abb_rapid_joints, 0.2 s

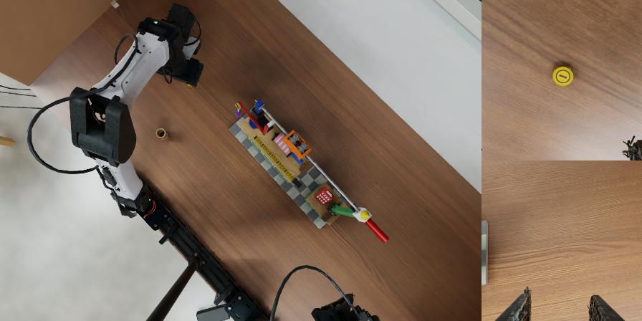R joints -15 38 41 -42 -3 -1, 239 -300 225, 76 -14 -63, -20 -98 -2, 31. L joints 25 114 90 -63 -1 0, 345 419 89, 1 4 -100, 45 -89 -3, 75. Camera 236 56 911, 7 8 -99, 72 -69 -1
T_ROB_R: MoveAbsJ [-14.6,38.5,41.5,-41.8,-2.6,-0.5], vmax, fine, tool0;
T_ROB_R: g_MoveTo 31.0;
T_ROB_L: MoveAbsJ [25.2,114.1,89.6,-63.4,-1.0,-0.1], vmax, fine, tool0;
T_ROB_L: g_MoveTo 75.1;

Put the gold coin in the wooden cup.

T_ROB_R: MoveAbsJ [-14.8,38.4,41.9,-42.2,-0.6,-0.1], vmax, fine, tool0;
T_ROB_R: g_MoveTo 32.0;
T_ROB_L: MoveAbsJ [26.1,118.1,91.8,-63.3,0.9,-0.3], vmax, fine, tool0;
T_ROB_L: g_MoveTo 76.4;
